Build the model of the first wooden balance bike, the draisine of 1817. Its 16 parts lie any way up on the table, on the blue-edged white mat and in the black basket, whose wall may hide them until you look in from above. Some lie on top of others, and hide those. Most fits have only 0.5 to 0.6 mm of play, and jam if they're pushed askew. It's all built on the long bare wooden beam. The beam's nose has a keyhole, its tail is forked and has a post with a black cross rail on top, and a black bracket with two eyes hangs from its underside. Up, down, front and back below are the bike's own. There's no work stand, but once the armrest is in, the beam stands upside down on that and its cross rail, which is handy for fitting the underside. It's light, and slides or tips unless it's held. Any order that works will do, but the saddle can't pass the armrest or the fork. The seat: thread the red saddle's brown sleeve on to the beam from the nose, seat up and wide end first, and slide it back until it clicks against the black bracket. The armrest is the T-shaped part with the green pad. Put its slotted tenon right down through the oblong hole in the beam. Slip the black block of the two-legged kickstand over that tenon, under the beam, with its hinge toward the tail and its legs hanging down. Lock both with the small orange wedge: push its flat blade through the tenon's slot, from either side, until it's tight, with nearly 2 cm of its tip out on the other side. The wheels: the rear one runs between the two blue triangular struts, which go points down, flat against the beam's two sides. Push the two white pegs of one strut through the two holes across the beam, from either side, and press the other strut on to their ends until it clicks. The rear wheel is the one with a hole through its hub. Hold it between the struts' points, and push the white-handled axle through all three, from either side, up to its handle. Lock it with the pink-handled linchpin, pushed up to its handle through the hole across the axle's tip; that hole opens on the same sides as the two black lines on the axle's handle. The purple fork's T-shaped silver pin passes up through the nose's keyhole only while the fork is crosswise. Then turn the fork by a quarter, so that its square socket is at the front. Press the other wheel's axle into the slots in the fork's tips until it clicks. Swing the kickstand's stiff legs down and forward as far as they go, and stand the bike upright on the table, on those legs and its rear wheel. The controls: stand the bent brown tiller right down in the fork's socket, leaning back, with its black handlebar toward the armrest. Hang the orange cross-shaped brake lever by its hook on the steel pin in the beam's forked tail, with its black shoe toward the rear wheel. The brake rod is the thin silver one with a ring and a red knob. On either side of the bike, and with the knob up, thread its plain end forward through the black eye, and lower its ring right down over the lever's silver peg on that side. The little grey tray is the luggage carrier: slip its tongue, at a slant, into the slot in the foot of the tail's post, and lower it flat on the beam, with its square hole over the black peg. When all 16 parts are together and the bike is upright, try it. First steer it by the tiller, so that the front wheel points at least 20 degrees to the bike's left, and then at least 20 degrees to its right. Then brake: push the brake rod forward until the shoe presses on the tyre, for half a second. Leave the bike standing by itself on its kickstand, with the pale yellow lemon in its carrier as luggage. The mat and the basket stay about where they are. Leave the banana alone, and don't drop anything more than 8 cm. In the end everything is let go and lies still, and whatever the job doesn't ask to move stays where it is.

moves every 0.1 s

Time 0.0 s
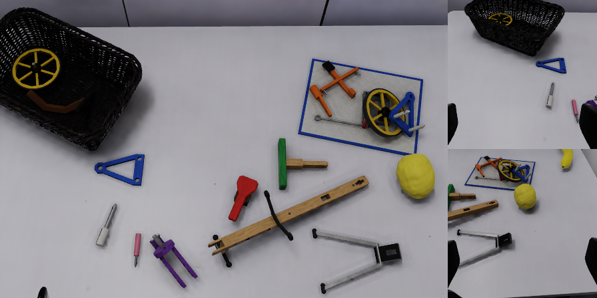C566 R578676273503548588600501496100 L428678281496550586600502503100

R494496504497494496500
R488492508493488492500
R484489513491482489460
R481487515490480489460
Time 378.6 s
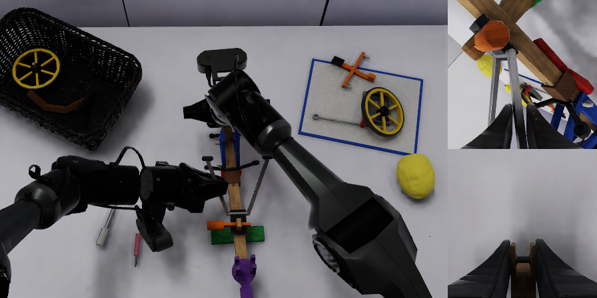C566 R499721368495592538600501510018 L498709328585549516454557568010

L504493485520514508500
L505494485520514508500
L505495485520514508500
L505496484520514508500
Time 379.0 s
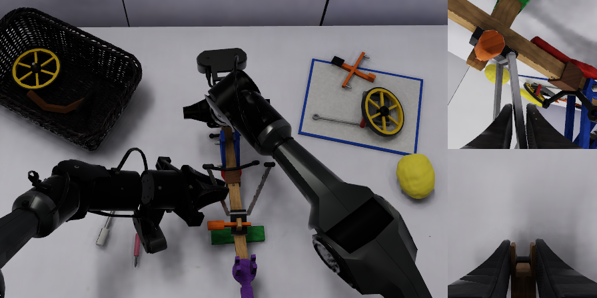C566 R499721368495592538599501510018 L498707326584552516459540582011

L505497484520515507500
L504498485520515507500
L504498485520515507500
L504499485520515508500
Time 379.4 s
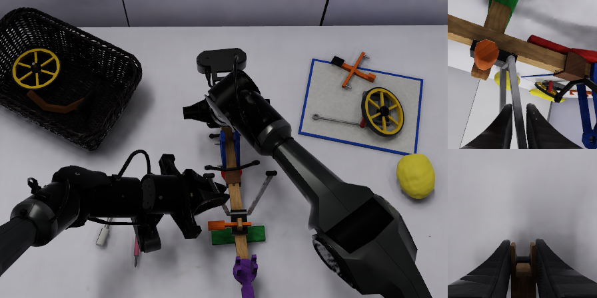C566 R499722368495592538599501510018 L498706324583554516468521592011

L504499485520515508500
L504500485519515508500
L504501485519515508500
L504501485519515507500
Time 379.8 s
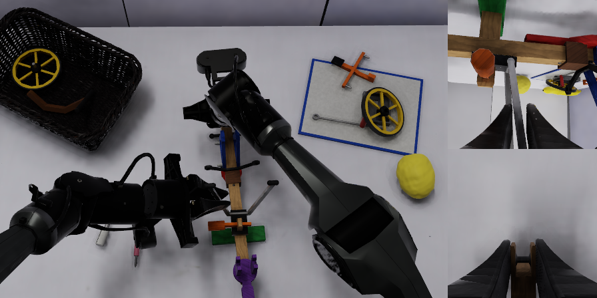C566 R499722368495592538599501510018 L498706322581556516480502598010

L503502486517514507500
L503502487514512506500
L503502486510509504500
L503502485507507503500
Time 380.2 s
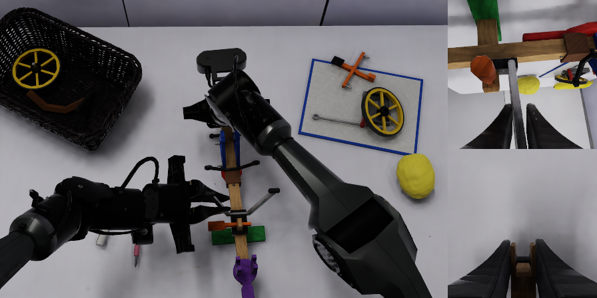C566 R499722368495592538599501510018 L499706320580557516489489599010

L503502486505505502500
L503502489503504502500
L503502491502503502500
L502502491502503502500
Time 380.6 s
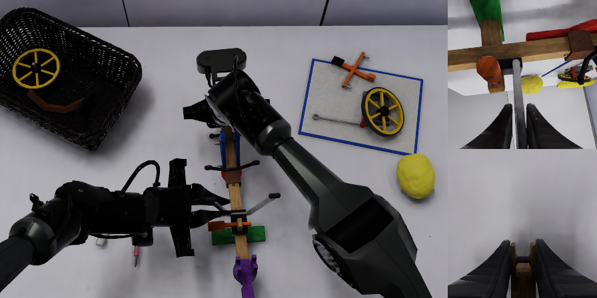C566 R499722368495592538599501510018 L499706319580558516490487599010

L502502492502503502500
L502502492501503501500
L502501493501503501500
L502501493
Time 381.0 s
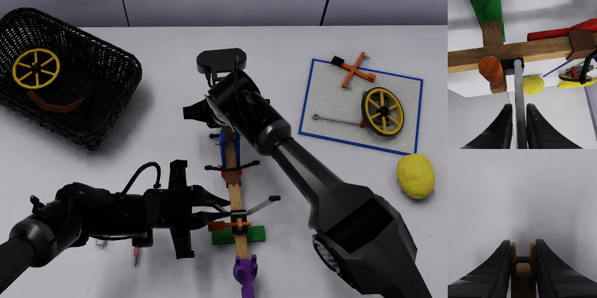C566 R499722368495592538599501510018 L499706318580558516491485599010

L502501494
L501501496
L500501498
hold
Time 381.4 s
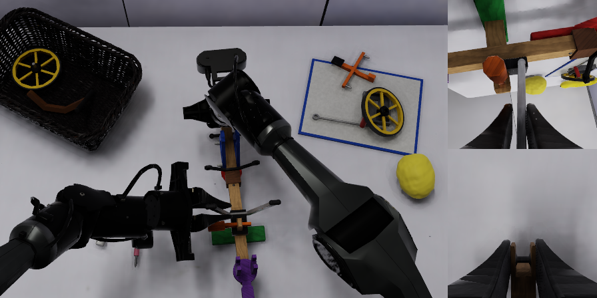C566 R499722368495592538599501510018 L499706317580558515492485599010

hold
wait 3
L501500498
L501500497
L501500496
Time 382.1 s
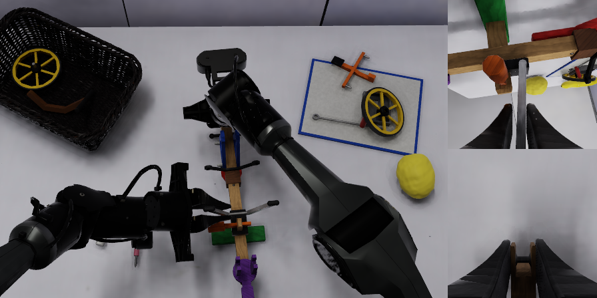C566 R499721368495592538599501510018 L499706317580558515493484599010

L501500496
L501501496
L502501497
L502501498
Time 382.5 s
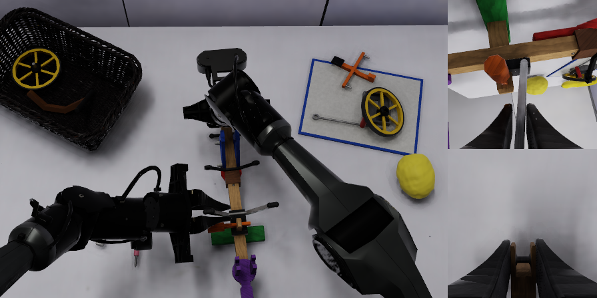C566 R499721368495592538600501510018 L499706316580558515493484598010

L502501498
L502500498
L502500498
L502501498
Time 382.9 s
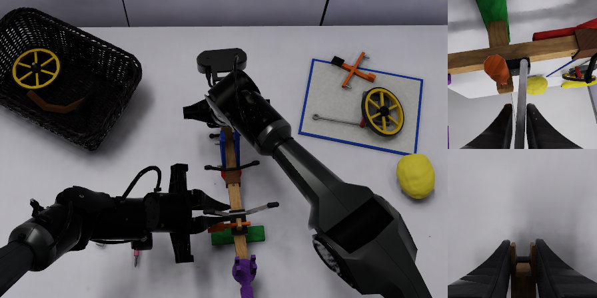C566 R499721368495592538600501510018 L499706316580558515493484598010

L501500498
L501500498
L501500498
L501500498
L501500498
L501500498
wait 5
R500500500500500500514 L500500501500501500509
R500500500500500500513 L500500504500500500509
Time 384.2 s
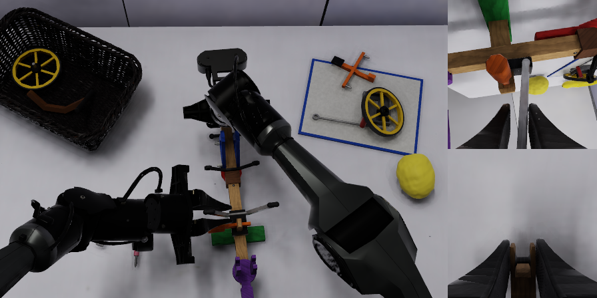C566 R499722368496593537600502508024 L500706315580558513494485599016

R500500500500499499510 L499500505500500500505
R500496500501496498500 L494501513501497501500
R500493501502496499500 L491501518502495501500
R500492501502497499500 L491501518502495502500
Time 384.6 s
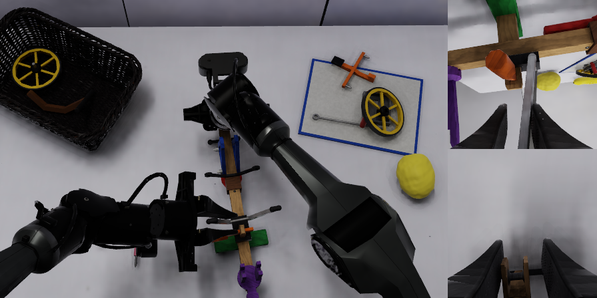C566 R499724368496593536600501507029 L502706312582557509498487599019

R500493501502497499500 L491501519502494502500
R500493502 L490502520502494502500
R500494502 L491501518503495502500
R500497501 L492500516503495502500
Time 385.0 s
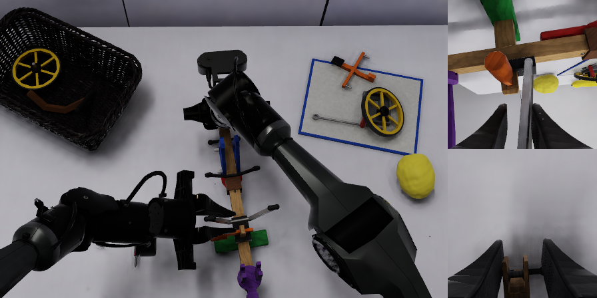C566 R499722368496593537600501509029 L501707313581558510496488599019

L495498513503496501500
L497498509502498501500
L499498505
L500498502
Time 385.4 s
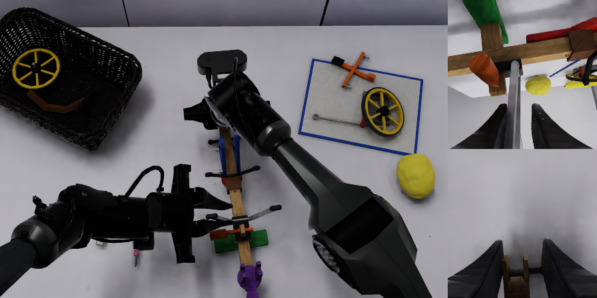C566 R499722368496593537600500509029 L500707316580558513494486599019

hold
hold
R500491496 L491493499
R501481491 L483488497
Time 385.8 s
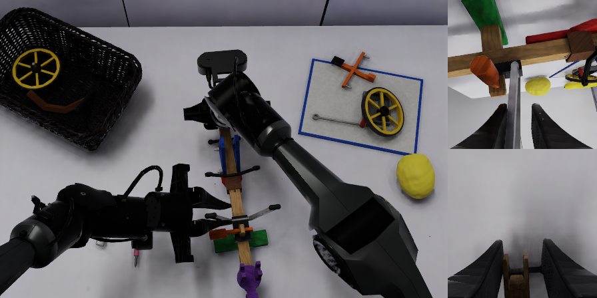C566 R499721367496593538600501510029 L498706316580559514494485599019

R507469489499502501500 L470478494
R513460488498505501500 L463471490
R526472498497511503500 L465482486503505503500
R536487507495517505500 L471495483506509508500
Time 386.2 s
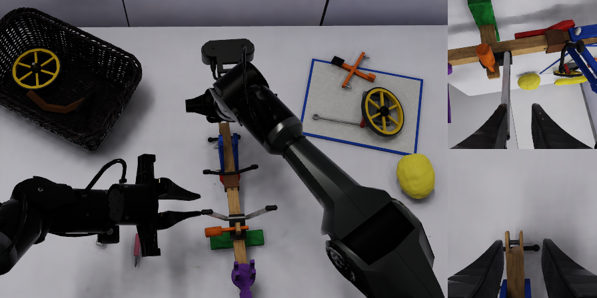C566 R502709365495592539600503506029 L486699317578560516494482598019

R535500510495516505500 L483504483505510508500
R538506513494518506487 L488510482506512509500
R538505513494518507487 L491513483507513510500
R530503512496515507493 L493511484506512509500
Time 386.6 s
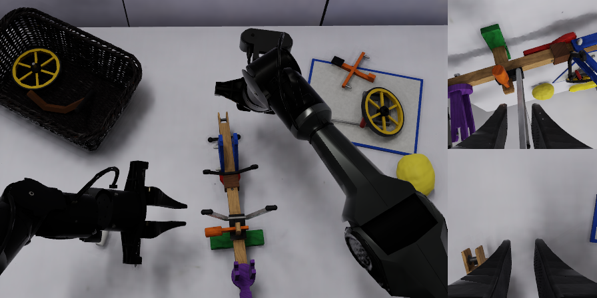C566 R514710369497594535599508487017 L482701314573567513507474596019

R533502513497517508500 L492512486507513510500
R535502513497518508500 L490514487508514511500
R529502511497516507500 L492512489507512509500
R533502511497517508500 L491513489508512510500
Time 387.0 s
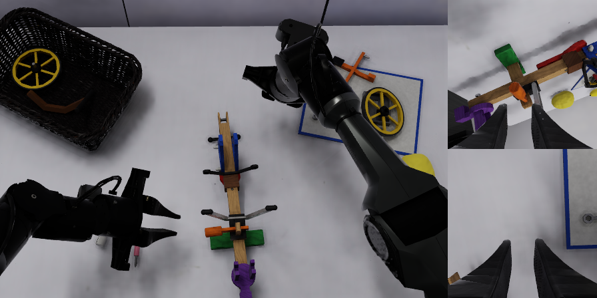C566 R524711373497594534595513470017 L479705311568573509521468592019

R536502511497519508500 L489514490509513511500
R529502508497516507500 L491512491508512509500
R533502509497517508500 L490512491508513510500
R536502508497518508500 L488513491509514511500
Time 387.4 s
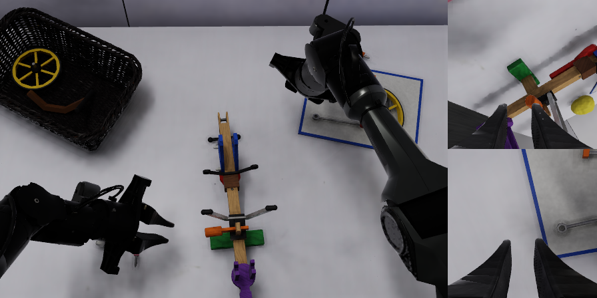C566 R536711375497595532586519452017 L475709310560580508538463585019

R530501507498515507500 L490511492507512509500
R533502507498517508500 L489511492508513510500
R536502506498519509500 L488511492508515511500
R529501505498516507500 L490510492507512509500
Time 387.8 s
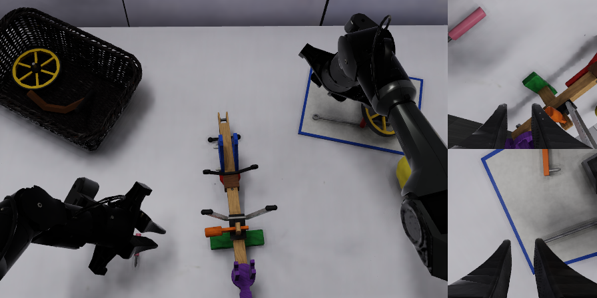C566 R545712377496595531576523439017 L471712309554584507551461577019

R533501505498517508500 L489510492507514509511
R536501504498519508500 L487511493508515510511
R529501503498515507500 L490509494507513509506
R533501502498517508500 L488509494507514510500
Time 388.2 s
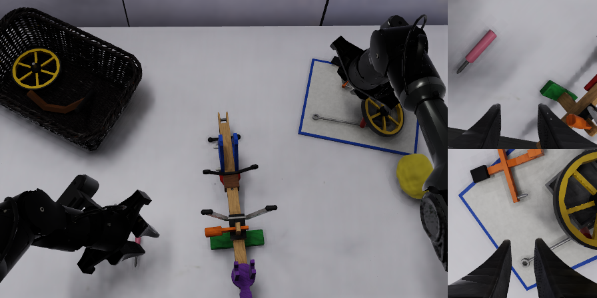C566 R556712378496595531563526427017 L468715308546588507564461566029

R536502501498519509500 L487509494508516511500
R528502501499515507500 L489507494506513508500
R527501501499515507500 L488508495507514509500
R525501500499514506500 L486509495508516510500
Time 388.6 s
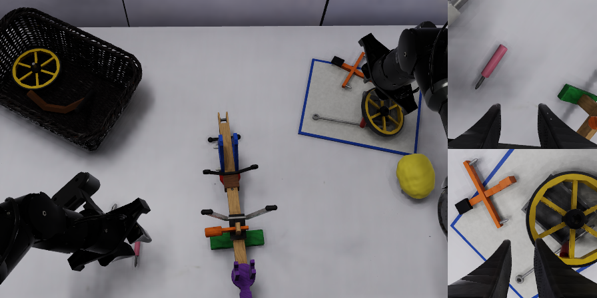C566 R566713377495595531548529417017 L463717307538592508578464551029

R518500500499511505500 L483509496509519512500
R511500500499507504500 L482509496509520513500
R504500500500503503500 L482508497509521514500
R501500500500502503500 L483508497509521514500
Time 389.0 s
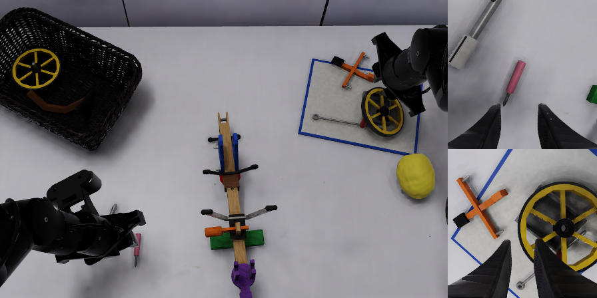C566 R568713377495595531542530415017 L457720307527596510591471529029

L483507498509522513500
L483507499508521513500
L483506500508522513500
L483505500508521513500
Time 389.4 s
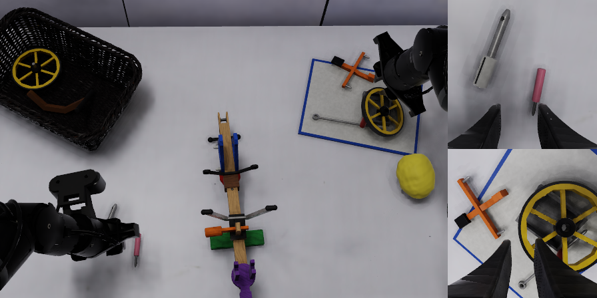C566 R569712377494595531541531414017 L452721308517598514598482506029

L489503499505516509500
L490503499505514508500
L491502499504513508500
L491502500505514508500
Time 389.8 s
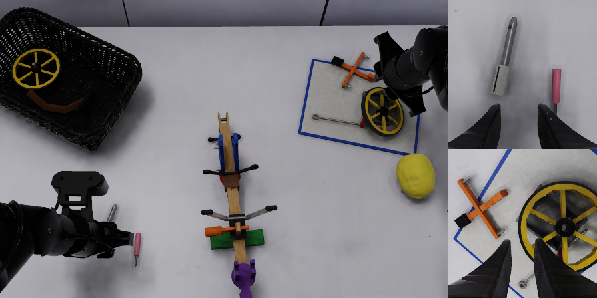C566 R569712377494595531541531414017 L449722308512598516599489494029

L494502499503510506500
L494502499503510505500
L494501499503511506500
L492502500504514507500
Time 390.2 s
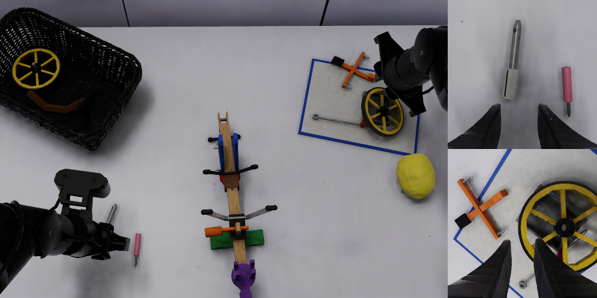C566 R569712377494595531541531414017 L446722309507598518598497481029

L493501500504512507500
L496501499502508504500
L499501498501504502500
L500501498
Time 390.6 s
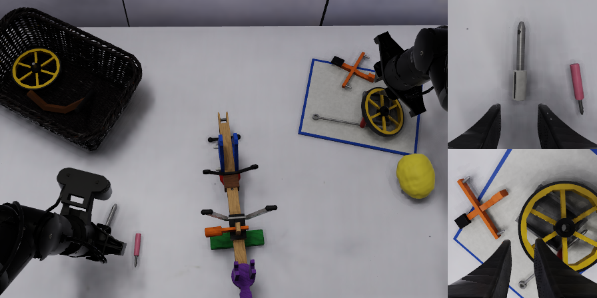C566 R569712377494595531541531414017 L445723309505598519597500476029

L500501498
L501501498
L501500498
hold
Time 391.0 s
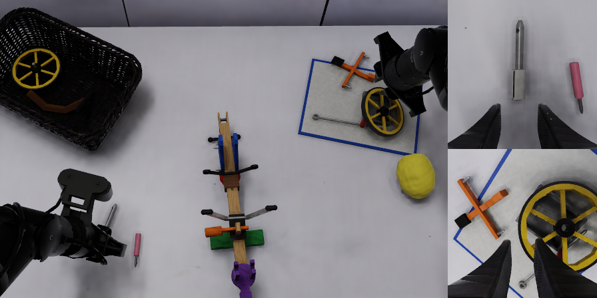C566 R569712377494595531541531414017 L445723309505598520597500475029

hold
hold
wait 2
R499505501 L500509502500499501500
R498510502 L501516504501499502500
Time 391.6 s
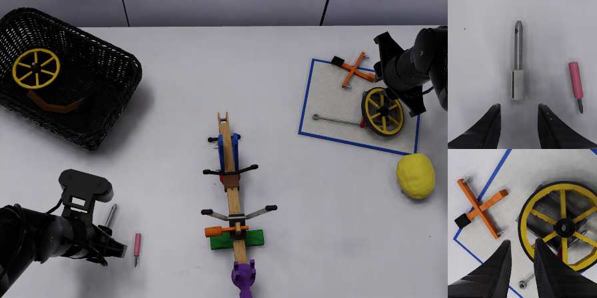C566 R569713377494595531541531414017 L445723309504598521597501474029

R497512503500499500500 L501519505500498503500
R497514504 L501519504
R497515503 L500516504
R497513503 L500514502
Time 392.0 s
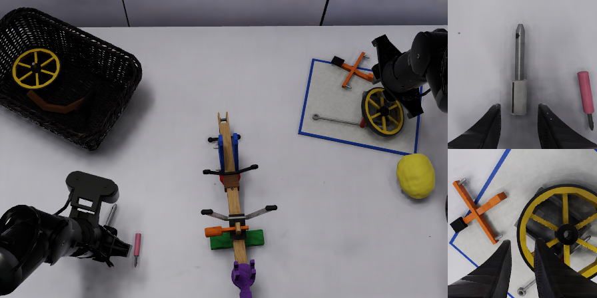C566 R569716378494595531541531414017 L446728311502598521597504475029

R496511504 L499513502
R496509503 L499511501
R496509503 L499511501
R496508504 L499511501
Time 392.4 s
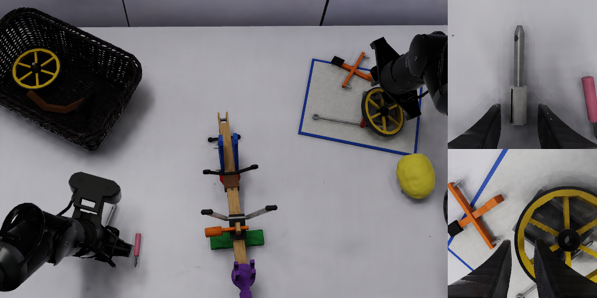C566 R569718379494595531541530414017 L446731311502598521597504474029

R496508504 L499510501
R496506503 L499508500499498500471
R496503503 L498505499499498500471
R496502503 L498504499499499500484
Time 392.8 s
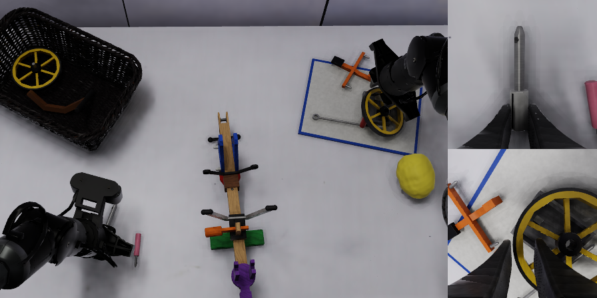C566 R569720379494595530541530414017 L446733312502598522597504474013

R496501503 L498504498499499500488
R496501502 L498504498499499500488
R497500501 L498504498498499500488
R498500501 L499503498
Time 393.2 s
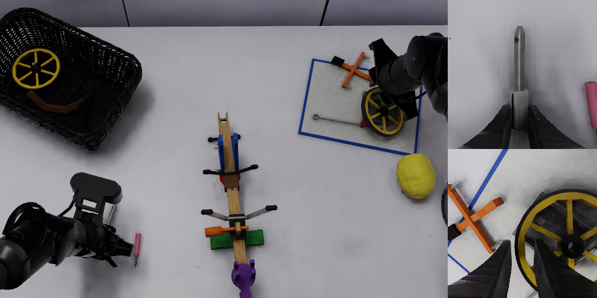C566 R569720380494595531541530414017 L446733312502597522597503474013

L499503498
L499503498
L499503498
L499503498
L499503498
L499503498
L499503498
L499503498
L499503498
L499503498
L499503498
L499503498
R500502501 L499503498
R500505501 L499503498
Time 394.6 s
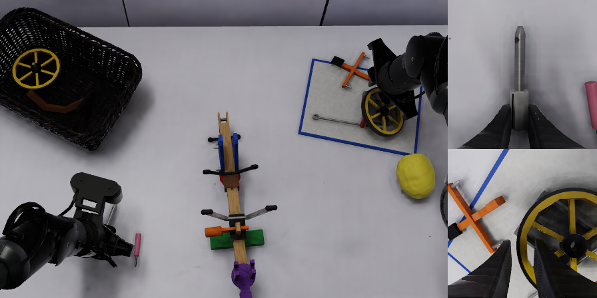C566 R568720380494595531541531414017 L446733312502597522597504474013

R499506502 L499503498
R499507502 L499503498
R499507502 L499503498
R499506503 L499503498
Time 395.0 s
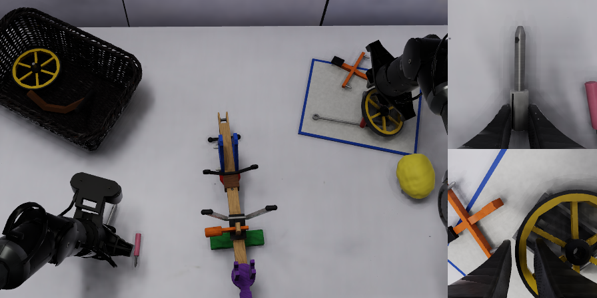C566 R568723380494595531541530414017 L446733312502597522597504474013

R499504502500500500484 L499503498
R499502501500500500484 L499503498
R500501500500500500492 L499503498
R500500500500500500493 L499503498
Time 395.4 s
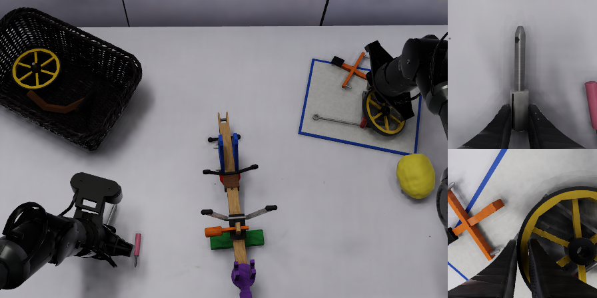C566 R568723381494595531541531414009 L446733312502597522597504474013

R500500500500500500493 L499503498
L499503498
L499503498
L499503498
L499503498
L499503498
L499503498
L499503498
L499503498
L499503498
L499503498
L499503498
L499503498
L499503498
R501489500 L500492498499500500490
R501478499 L501481499
R491466496499499503493 L504470502501504500490
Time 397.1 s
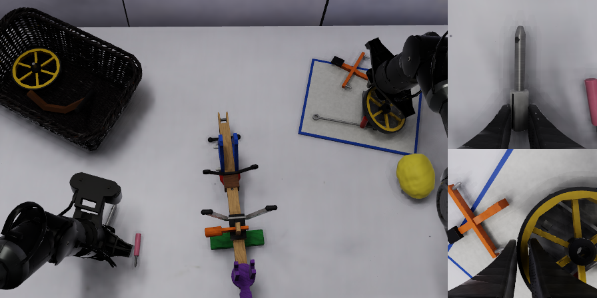C566 R568721381493595531541531414009 L446731311502598521596504474013

R481457492498499507493 L507461509503509500490
R470458489498498511493 L510466515505512500490
R462465486498498514493 L512474517505514500490
R458473485497497516493 L513481516505515501490
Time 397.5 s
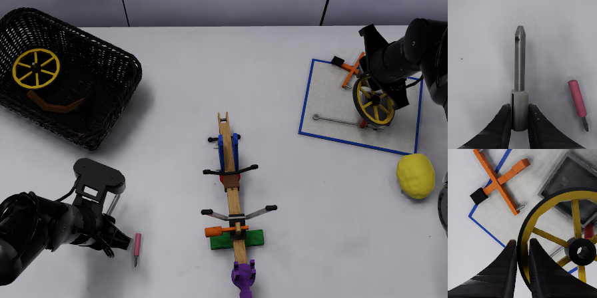C566 R558710379482594530538535414009 L448723315504597524592506462013

R471482488497498511493 L510486511504511500490
R471482487497497511493 L510488511504511500490
R469479487498496512493 L511488512504512500490
R463474485498496515493 L513487515505514501490
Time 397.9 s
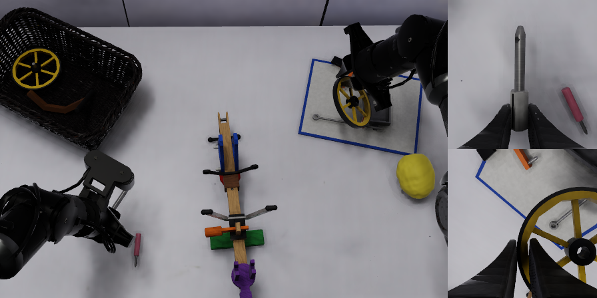C566 R547705377466590527535538414009 L450721319506596527586509449013

R472479488499496511493 L511488512505510501490
R472478486498496511493 L511488512505510501490
R470477484497496512493 L512487514505512501490
R465474481497495514493 L513485518506515501490
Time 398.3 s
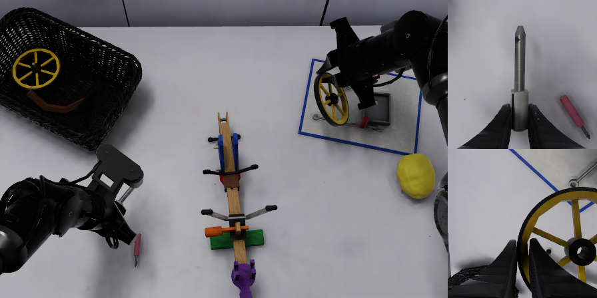C566 R539700375456586526532542415009 L452720321507596528580512441013

R474479484498496511493 L511487514505511500490
R473479483498495511493 L512487513506511500490
R471478481497495513493 L513487514506512501490
R467475480496495515493 L514485517507514501490
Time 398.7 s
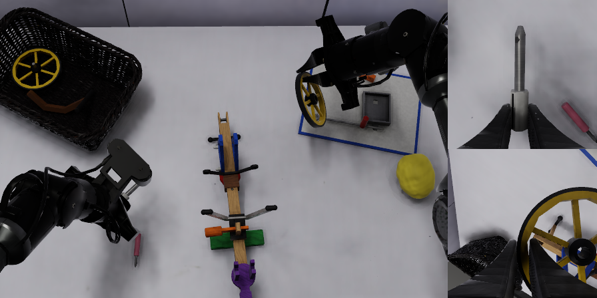C566 R529694372444579523529545415009 L454718324509595531571515431013

R463473478496495517493 L516483520508515501490
R461473476495495518493 L516482521509516501490
R466477478495496516493 L516483519508515501490
R467476478495497517493 L516483519509515502490
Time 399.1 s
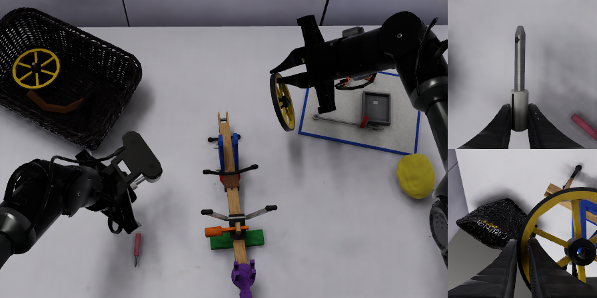C566 R518688367430569518523546414009 L458716329512593534558521421013

R467475477494497518493 L517482519509516502490
R472477480495498516493 L515483517508514501490
R472474480495498517493 L516482518509515502490
R471471480494499519493 L517481519510517502490
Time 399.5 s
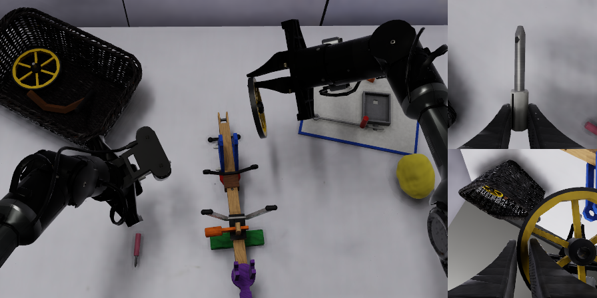C566 R508682361418556514516544412009 L461713333515591538543528414013

R477474483495499516493 L515482517509514502490
R478483485495500515493 L516480519509515502490
R479493485495500515493 L518479520510517503490
R485504490497500512493 L521479520510517503490
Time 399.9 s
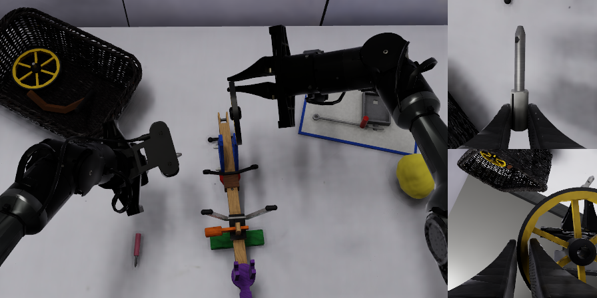C566 R500679357410542511508541409009 L465710338519589542526537411013

R492510494499500507493 L522480518510516503490
R498512498500500503493 L520482515509512502490
R500511498 L516484512507508501490
R500508499 L515486509505505500490
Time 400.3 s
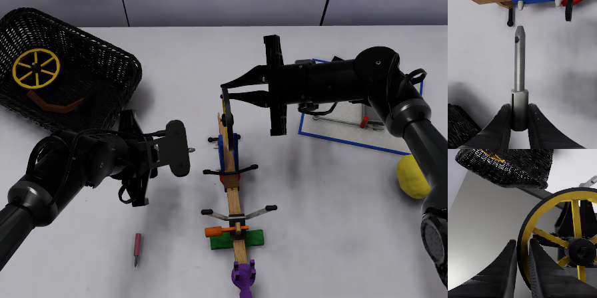C566 R499682356408539511507542409009 L469708341521587544513542410013

R500503499 L514488507504503499490
R501501499 L514489506503502499490
R501501498 L513489505503501499490
R501501498 L513489506503501499490
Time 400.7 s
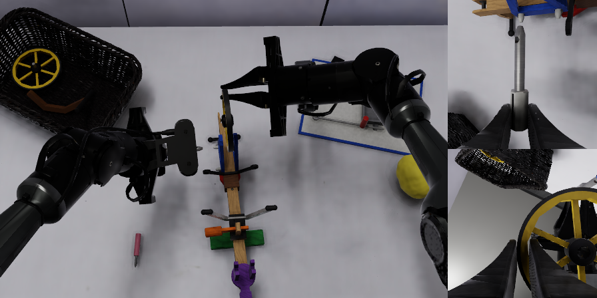C566 R499683356408539511507542409009 L472708342522587545511543411013

L513489505503501499490
L511489505
L508489504
L506489503
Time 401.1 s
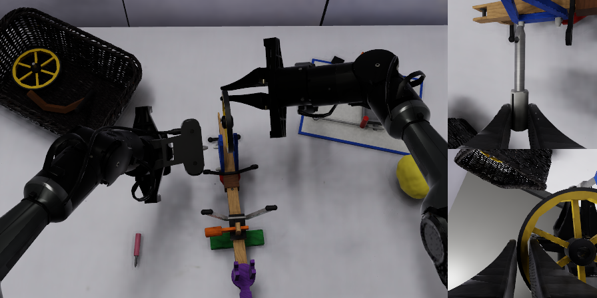C566 R499683356408538511506541409009 L474708343522587545510544411013

L505489503
L505489503
L504489503
L503491503
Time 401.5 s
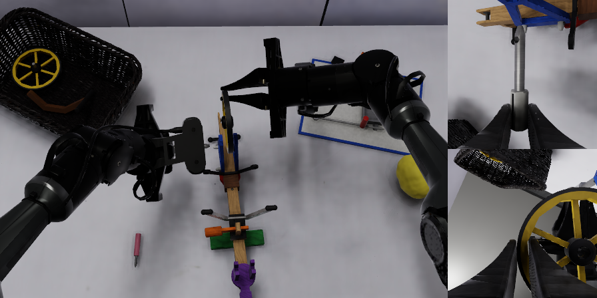C566 R499683356408538511506541409009 L475707343522586546511545411013

L502493501
L501495500
L501496500
L500498500
